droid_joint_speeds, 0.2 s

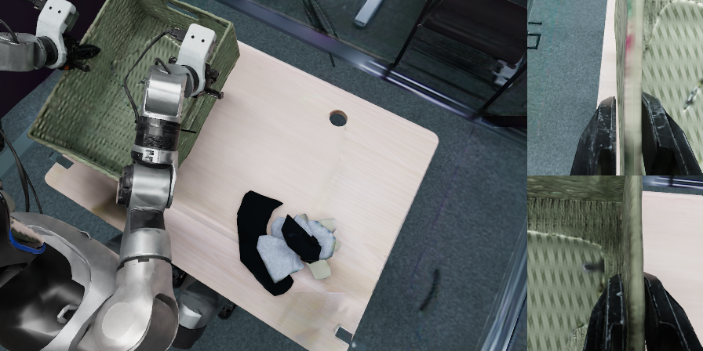R joints -93 25 -40 44 -9 67 -29, 436 52 189, 70 7 -71, 9 -100 -1, 9. L joints -47 66 7 7 -77 86 22, 361 301 193, 69 5 -72, 6 -100 -1, 11. Camera 123 -249 762, 28 16 -94, 49 -87 0

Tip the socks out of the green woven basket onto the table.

[0.04, 0.05, -0.10, 0.08, 0.01, 0.03, -0.09, 1.00, 0.14, 0.05, -0.04, 0.05, -0.30, 0.01, 0.22, 1.00]
